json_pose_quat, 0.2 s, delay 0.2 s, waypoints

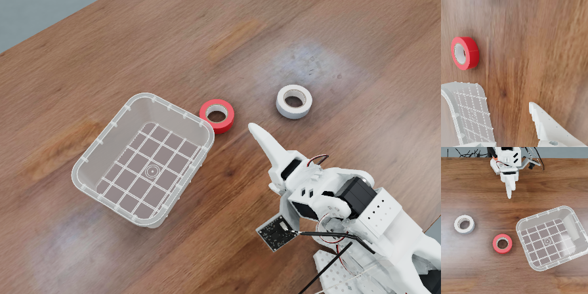R 142 15 43, 60 6 -80, -79 -11 -61, 114. Camera 24 199 542, 35 -29 -89, -65 -76 0
{"arm": {"position": [0.142, 0.015, 0.043], "rotation": [0.234, -0.712, 0.625, -0.218], "gripper": 0.114}}

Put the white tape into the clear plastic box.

{"arm": {"position": [0.148, -0.001, 0.048], "rotation": [0.236, -0.644, 0.698, -0.205], "gripper": 0.099}}
